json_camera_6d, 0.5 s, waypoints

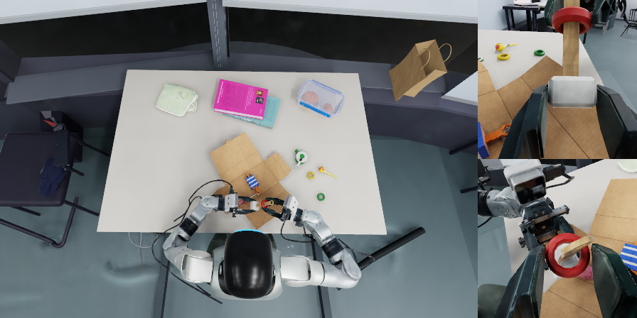R 102 167 931, -93 -29 24, 38 -75 55, 32. L 55 182 977, 100 6 5, -3 93 -36, 34. Camera 1079, 1 -33 -94
{"right": {"position": [0.102, 0.167, 0.931], "rotation": [-0.020, -0.597, -0.802, 0.376, -0.748, 0.547], "gripper": 0.032}, "left": {"position": [0.055, 0.182, 0.977], "rotation": [0.067, -0.360, -0.931, -0.034, 0.931, -0.363], "gripper": 0.034}}

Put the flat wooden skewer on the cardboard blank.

{"right": {"position": [0.090, 0.173, 0.947], "rotation": [-0.024, -0.595, -0.803, 0.377, -0.750, 0.544], "gripper": 0.022}, "left": {"position": [0.055, 0.182, 0.976], "rotation": [0.067, -0.360, -0.930, -0.034, 0.931, -0.363], "gripper": 0.020}}
